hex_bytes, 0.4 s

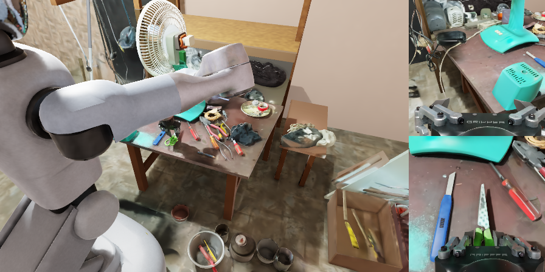R -136 731 862, 8 93 36, 98 0 -22, 32. L -550 629 898, 57 58 58, 70 2 -71, 103. Camera 766, 0 65 76, 100 0 0

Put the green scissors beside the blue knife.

7C77BC8DB7A97F98FFFFF800800800800800800000
